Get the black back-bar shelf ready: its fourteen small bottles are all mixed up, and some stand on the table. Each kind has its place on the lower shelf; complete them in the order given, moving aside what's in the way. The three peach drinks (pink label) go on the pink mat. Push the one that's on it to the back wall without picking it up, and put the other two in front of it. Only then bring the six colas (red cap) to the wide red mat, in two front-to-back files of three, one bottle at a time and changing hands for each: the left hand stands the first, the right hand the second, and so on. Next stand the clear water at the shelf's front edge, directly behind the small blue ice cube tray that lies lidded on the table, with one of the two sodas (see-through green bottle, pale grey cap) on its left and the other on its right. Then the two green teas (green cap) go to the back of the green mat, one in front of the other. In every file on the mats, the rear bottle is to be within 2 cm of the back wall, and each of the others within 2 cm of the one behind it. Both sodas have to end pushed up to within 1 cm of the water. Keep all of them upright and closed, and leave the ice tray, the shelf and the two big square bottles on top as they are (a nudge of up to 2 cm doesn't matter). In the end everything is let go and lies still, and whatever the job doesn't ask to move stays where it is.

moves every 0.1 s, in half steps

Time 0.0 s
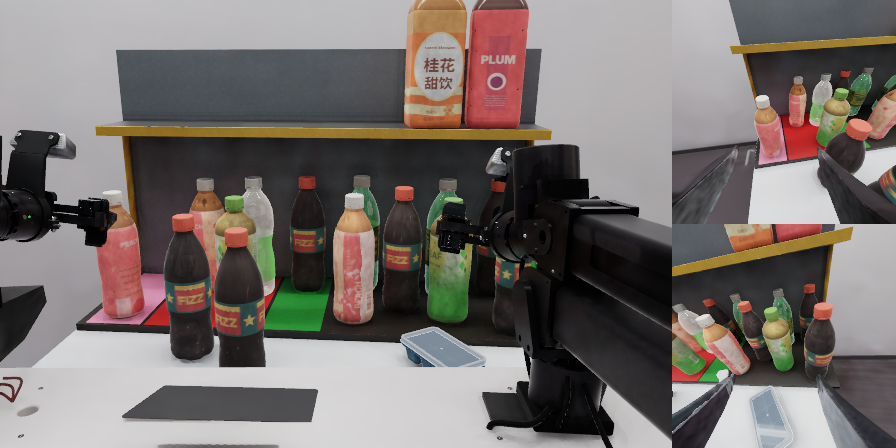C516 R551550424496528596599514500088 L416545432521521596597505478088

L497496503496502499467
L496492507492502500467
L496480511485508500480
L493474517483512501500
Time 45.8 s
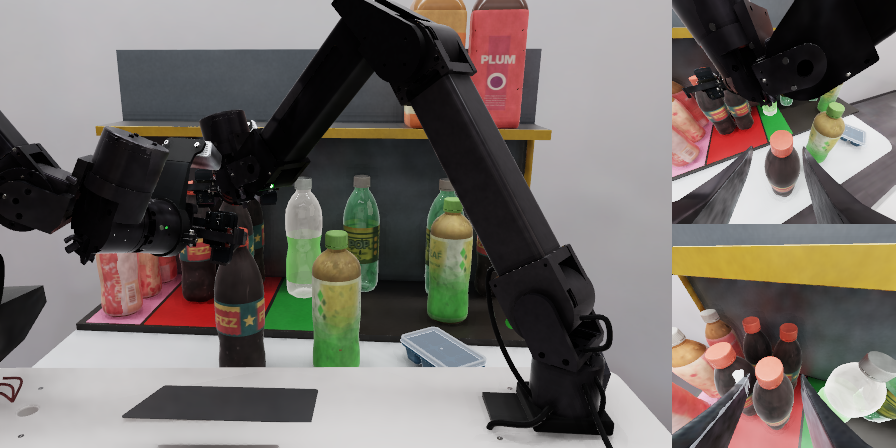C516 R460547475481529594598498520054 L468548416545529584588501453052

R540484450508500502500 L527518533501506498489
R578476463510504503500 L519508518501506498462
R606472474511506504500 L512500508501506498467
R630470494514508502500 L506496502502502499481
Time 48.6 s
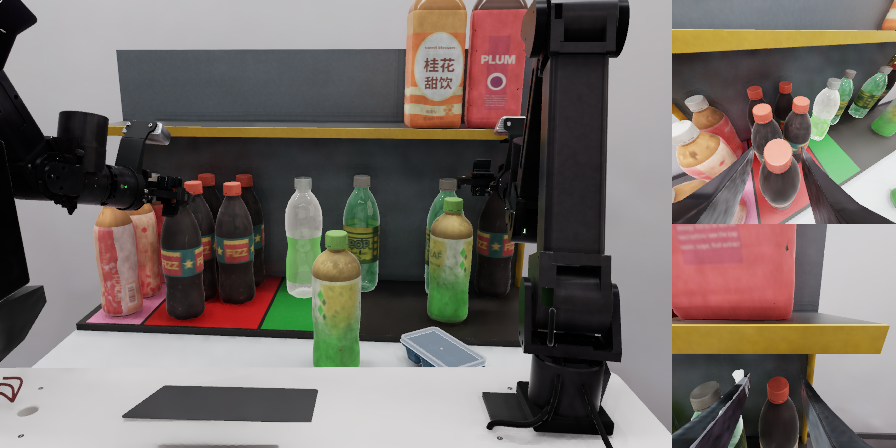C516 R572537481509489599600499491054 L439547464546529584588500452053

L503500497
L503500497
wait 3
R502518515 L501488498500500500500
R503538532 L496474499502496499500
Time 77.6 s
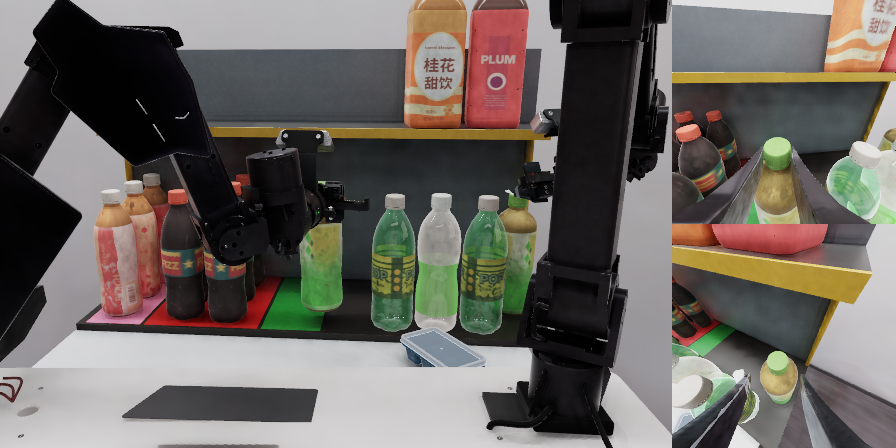C516 R577544461465543583592499539054 L494541459519496598598500481029

L482454626508492486490
L481460624508490488490
L481460624508490488490
L484466608510492486490
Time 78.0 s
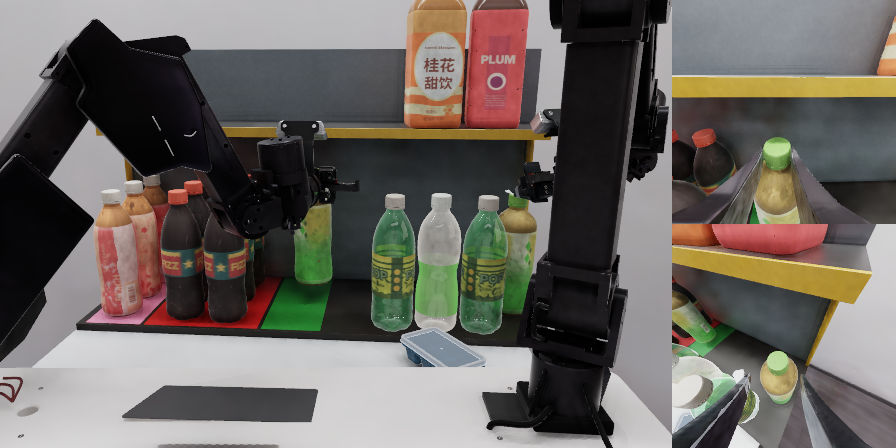C516 R577544461465543583592499539054 L490541483511496599599500489029

L488470595510492486490
L494476567510494486490
L498474547512498487490
L501476523512500487490
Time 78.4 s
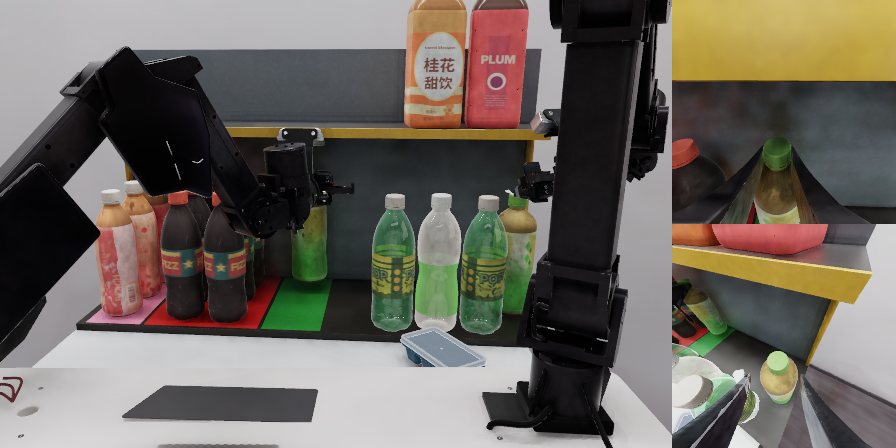C516 R577544461465543583592499539054 L488545495507497600600501493029

L501480509512500487490
L502484501509500490490
L500486500506500494490
L500490500503500497527
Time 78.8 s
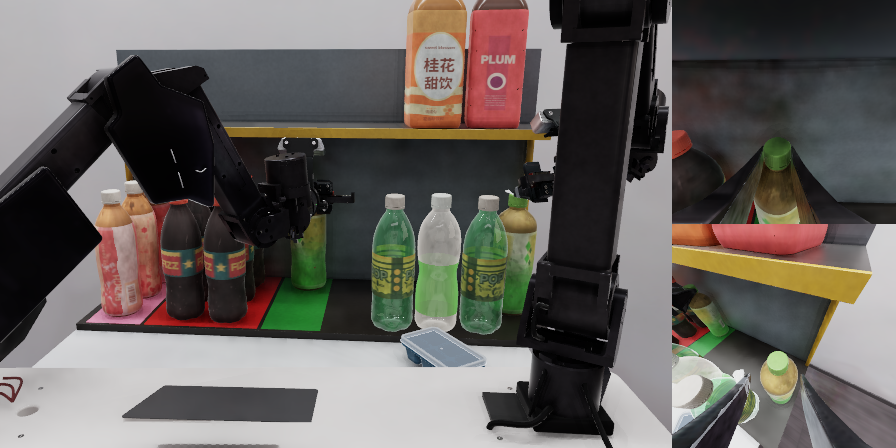C516 R577544461465543583592499539054 L488549495507497600600501493032

L498500499501500498527
L498502499498500499519
hold
hold
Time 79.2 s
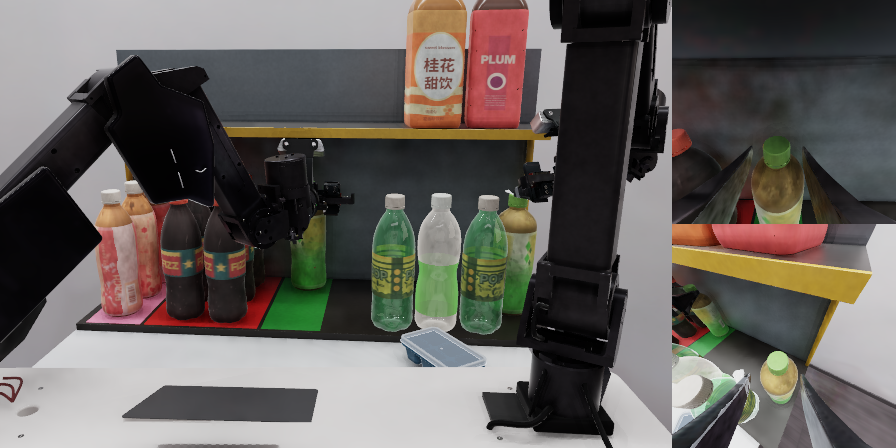C516 R577544461465543583592499539054 L488549495508497600600502492054

L499494502
L499494502
L499494502
L499494502
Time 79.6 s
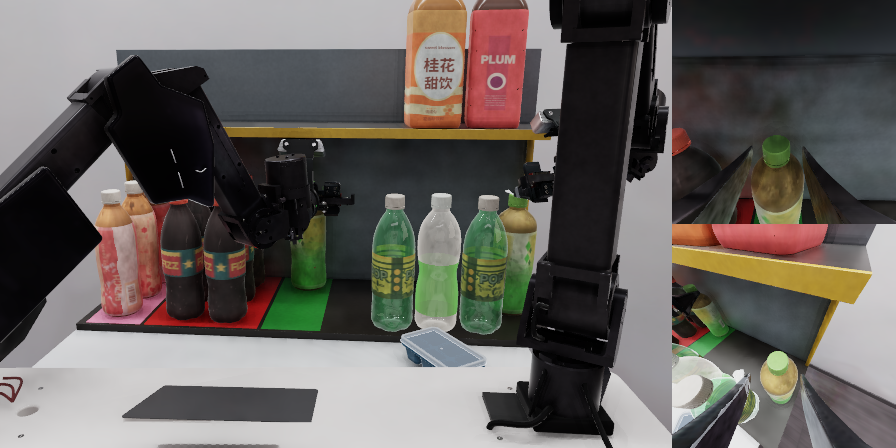C516 R577544461465543583592499539054 L488549495508498600600502492054

L498494501
L498494499
L498496499
hold
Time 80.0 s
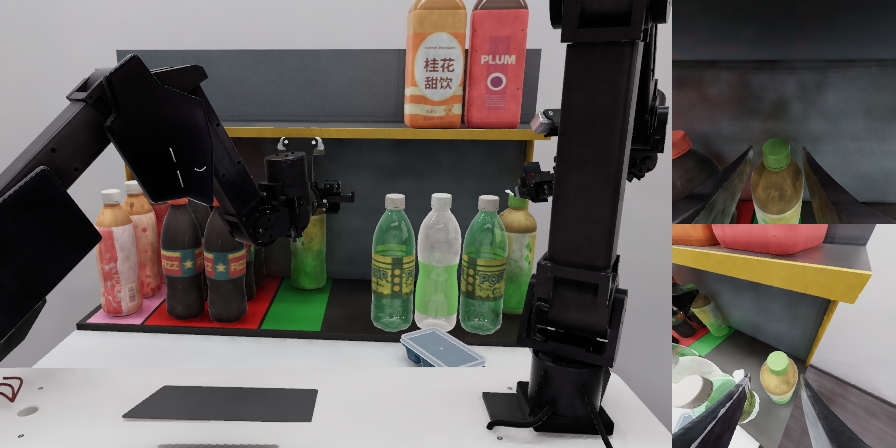C516 R577544461465543583592499539054 L488549495508497600600501492054

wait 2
R493512517 L499496491
R485524535 L498490480498500501500
R487528544500500500490 L497484474
R492522541502502499490 L500482473496502499500
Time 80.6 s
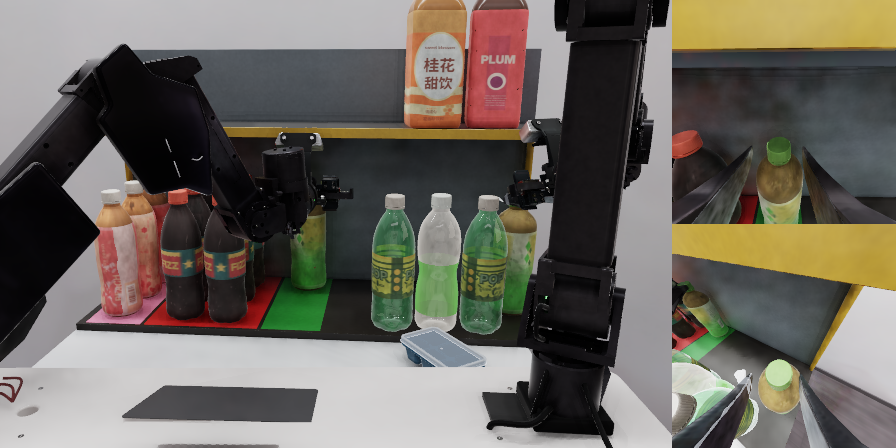C516 R574548466463543582591500541048 L487546492508499600600501492054

R498512527502504499462 L498486472494502500500
R502502515502504499467 L498486472
R505500506501504498481 L494480456494502500500
R503500503501502498484 L488474442489502501500
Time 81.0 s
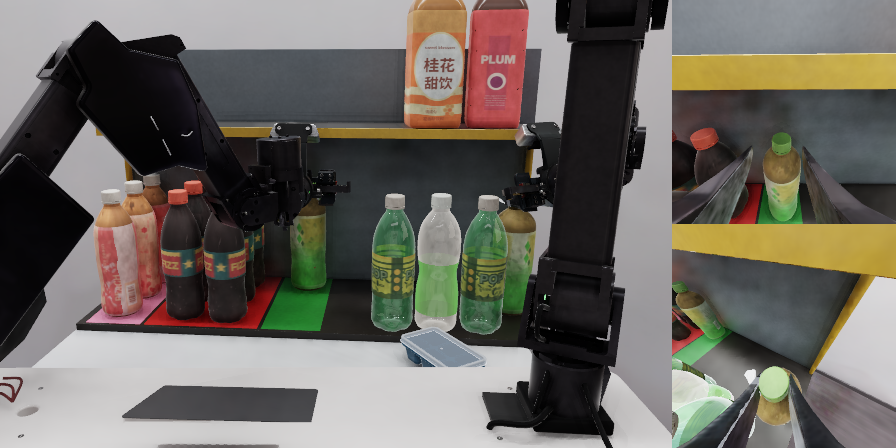C516 R574549469464543583591500540028 L486542485509503600600501491054

R504488507505502497484 L474456427487504500500
R503476511510500495484 L462452417485506502500
R502452513512498495490 L432458433484510504500
R502430513516498495490 L408468451486512504500
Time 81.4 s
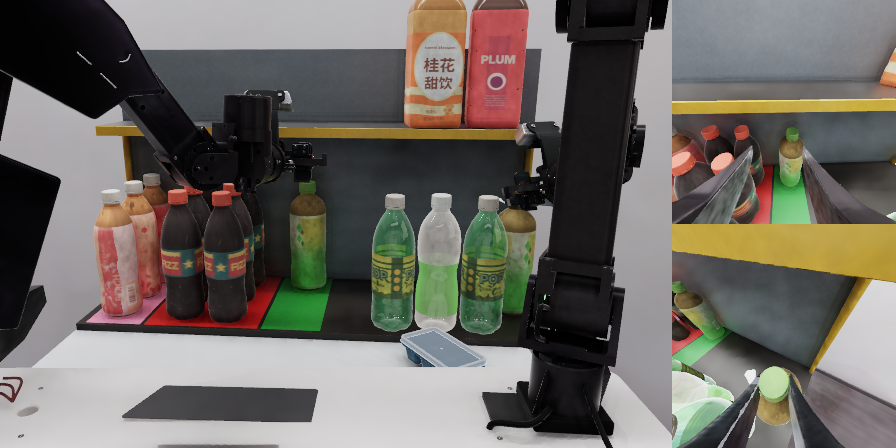C516 R574548469465544583592500539028 L475532471513511599599501487054

R481414521518502495490 L377484477486516504500
R460406530518504495490 L365490490488520505500
R429416533517508499490 L379498499491520503500
R413424532516514503490 L400502499493518504500
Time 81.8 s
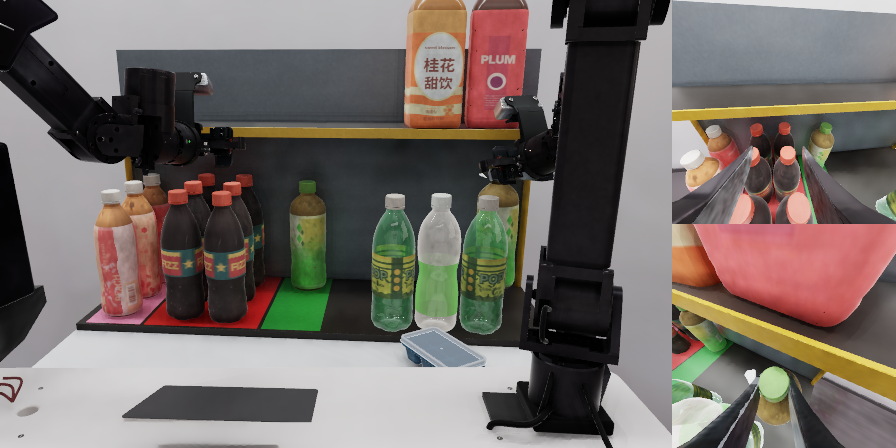C516 R565539473469542585594497535028 L449528469521516596598499479054

R399436530515516505490 L430508497492516506500
R394444526517516505490 L451506497494514505500
R388450524519514506490 L480508498497510503500
R386450524519514506490 L498508499497506503500
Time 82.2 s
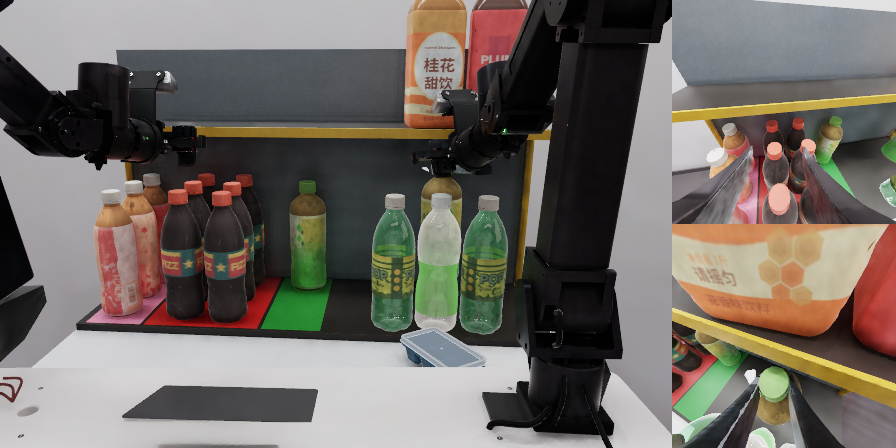C516 R541537475474543586596498529028 L440528469527519594596499473054

R382448525520512508490 L504506499
R381450526518512510490 L502504501
R381452520518512510490
R379452513520510510490
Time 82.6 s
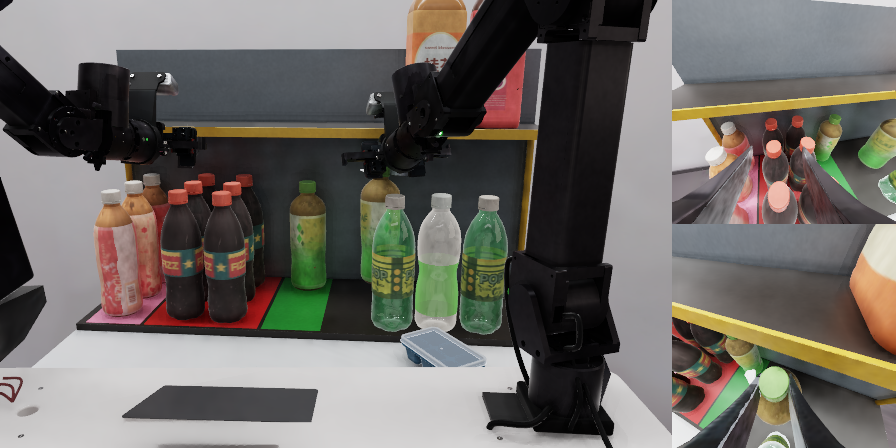C516 R516539475476544587596499527028 L440528469527520594596500472054

R378460509519510512490
R379464507517510513490
R395466516517510513490
R411468525517510513490
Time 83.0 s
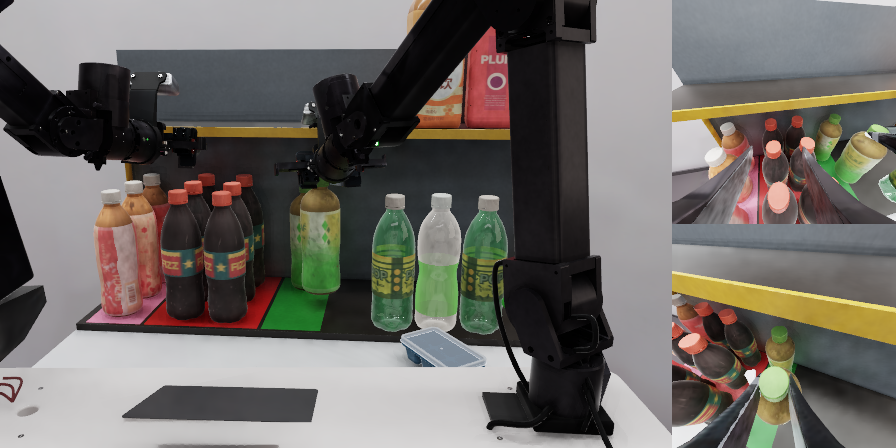C516 R492543474475544586596500528028 L440528469528520594596500472054

R441470534517512512490
R464470537518512510490
R486472531520512510490
R499474525519510512490
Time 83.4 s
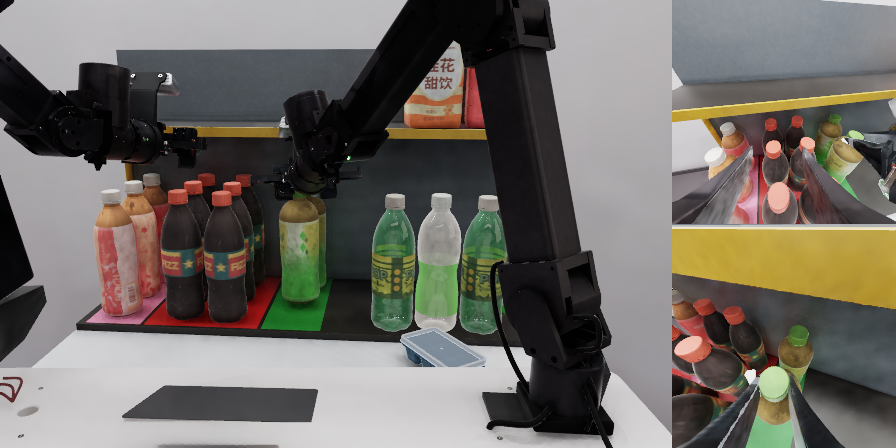C516 R485548477477544587597499526028 L440528469528520594596500472054

R504480514512508508490
R508490507507506504490
R509494505504506501527
R510502501501506498527
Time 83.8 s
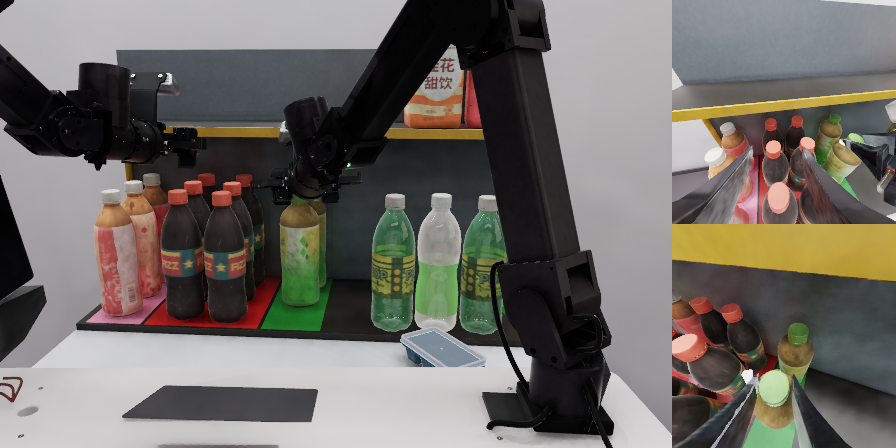C516 R486549477477543587597500525043 L440528469528520594596500472054

R510502501501506498520
R508502500
R508500500
R506500500
R506500500
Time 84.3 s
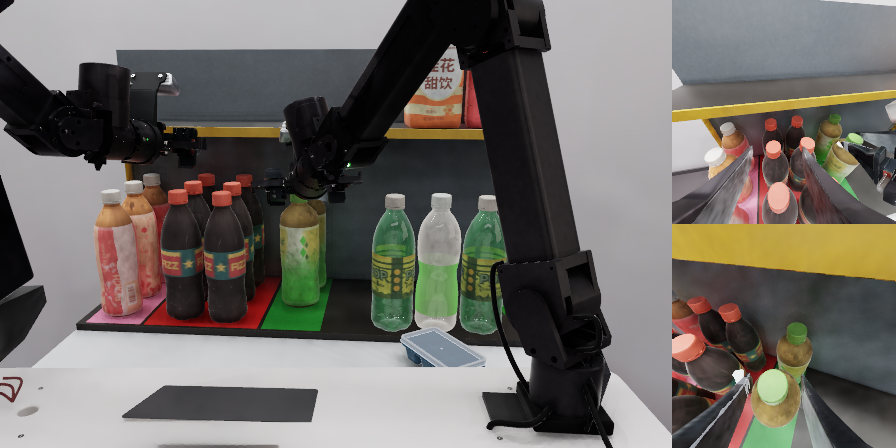C516 R486549477478543587597499525054 L440528469528520594596500472054

R506502500
R506502502
hold
hold
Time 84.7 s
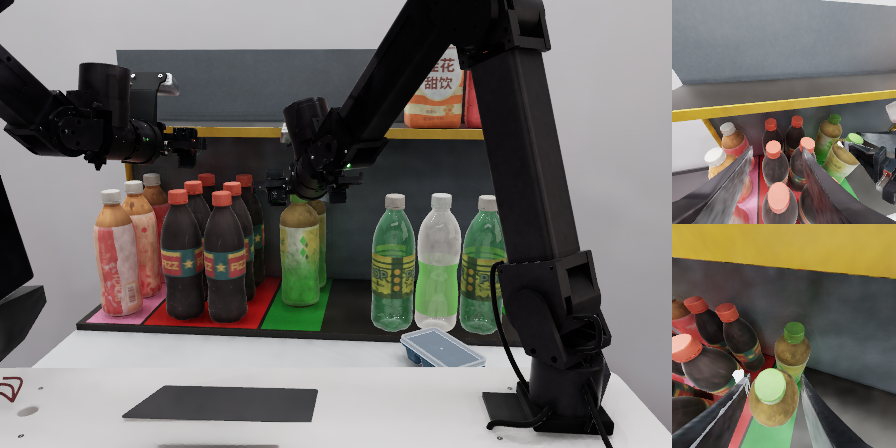C516 R487549477479543588597499523054 L440528469528520594596500472054

hold
R501492490
R503484478
R503464455
R507452442
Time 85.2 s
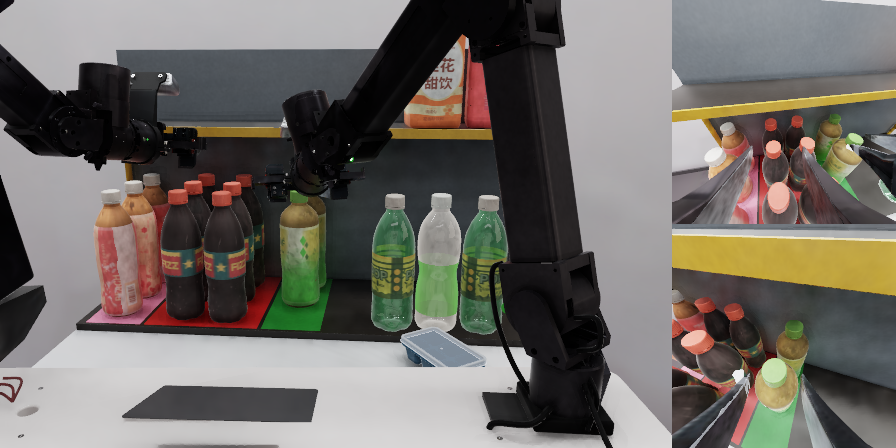C516 R487545471479543588597499523054 L440528469528520594596500472054

R515440423
R524434413
R526438420
R525450432
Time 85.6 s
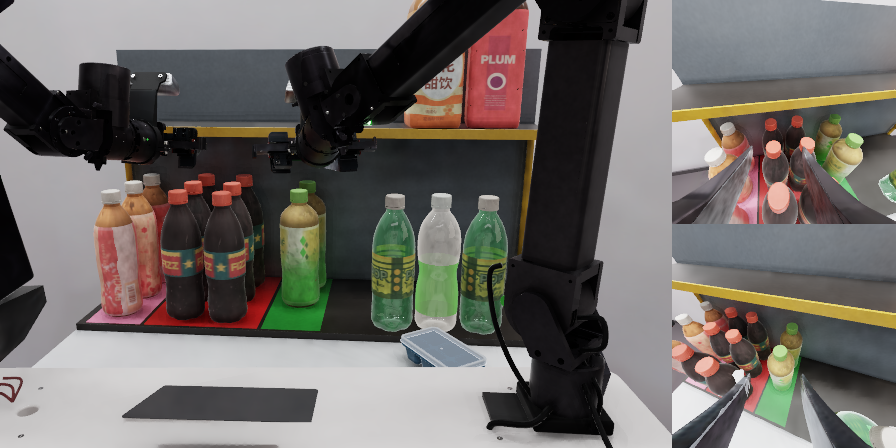C516 R491532456479541589597500523054 L440528469528520594596500472054

R521468450
R517476463
R510490480
R505500491
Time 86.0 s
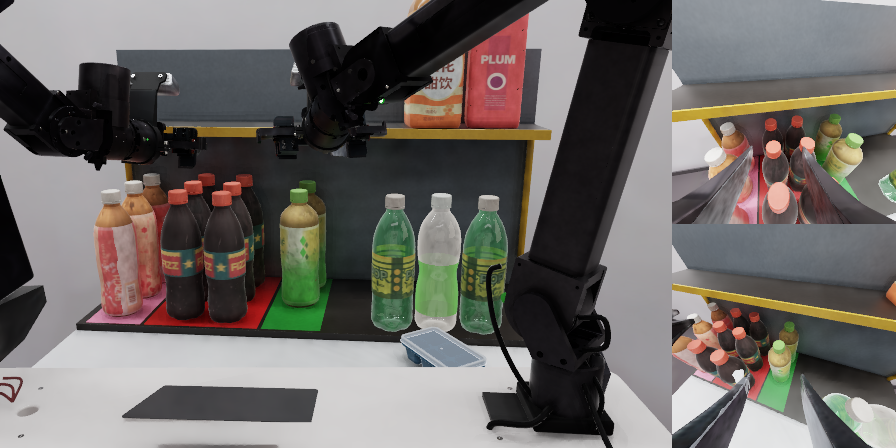C516 R493527450479542588597499523054 L440528469528520594596500472054

R503504497
hold
hold
hold
hold
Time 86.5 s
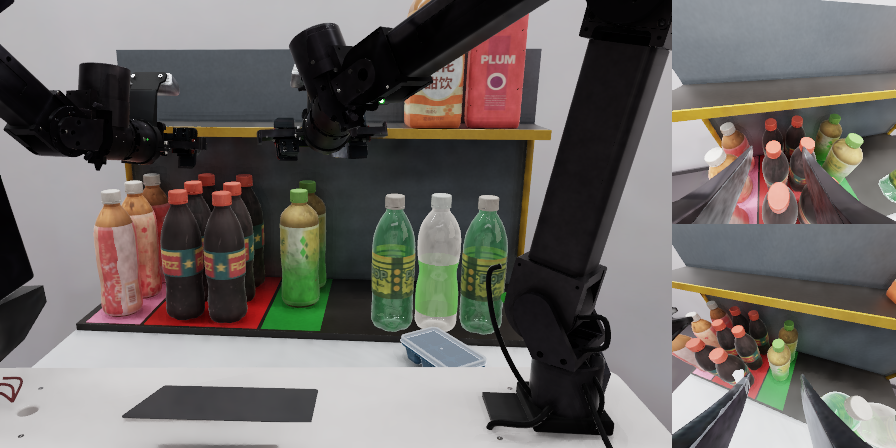C516 R493527450480543588597499523054 L440528469528520594596500472054

hold
hold
hold
hold
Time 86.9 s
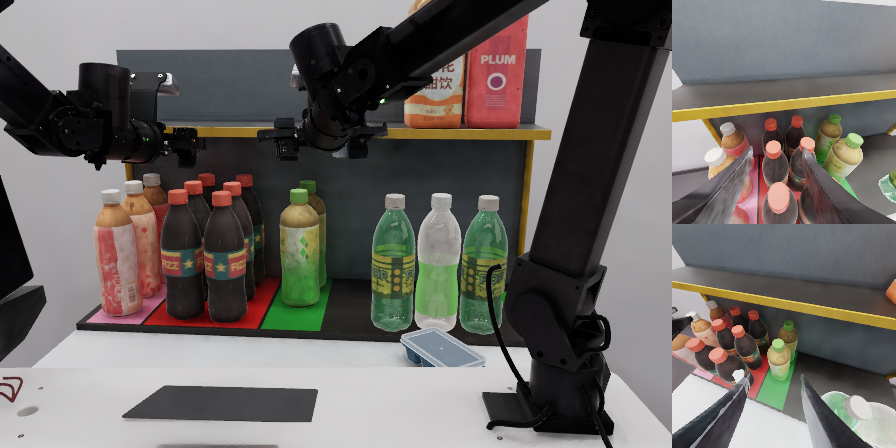C516 R493527450480543588597499523054 L440528469528520594596500472054

hold
hold
hold
hold
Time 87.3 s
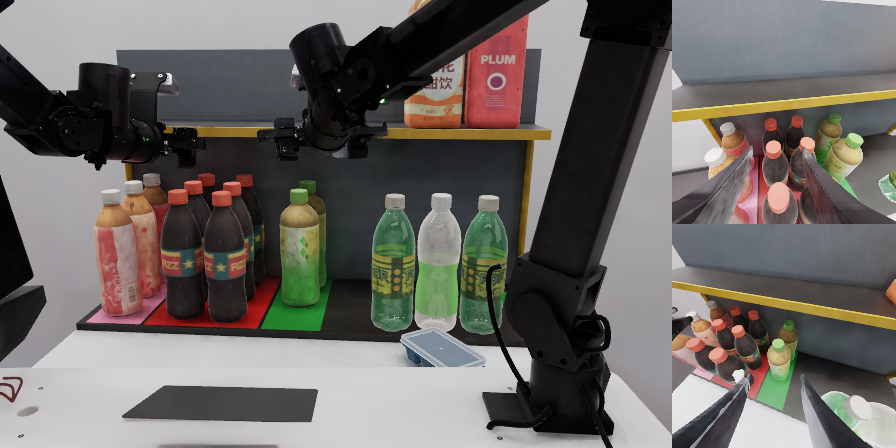C516 R493527450480543588597499523054 L440528469528520594596500472054

hold
hold
hold
hold
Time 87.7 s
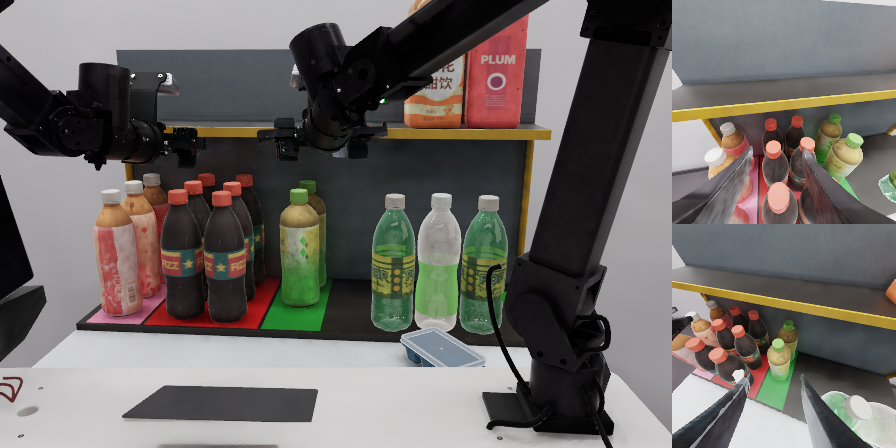C516 R493527450480543588597499523054 L440528469528520594596500472054

done
